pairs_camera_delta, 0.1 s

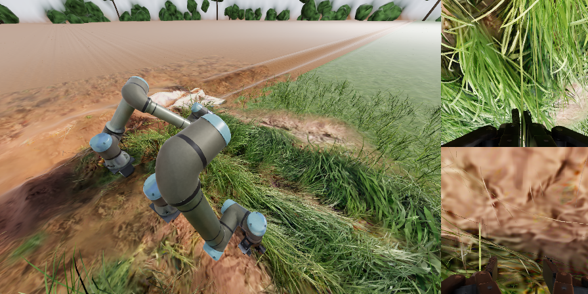R 169 528 705, 8 76 65, -66 -45 61, 55. L 34 -192 1144, 71 32 63, -12 -82 56, 6. Camera 969, 0 -70 -71

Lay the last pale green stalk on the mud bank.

R: position x=+0 y=+0 z=+0 grip=+1 | L: position x=+4 y=-8 z=-10 rotation rx=+0.0 ry=+0.1 rz=-0.2 grip=-6
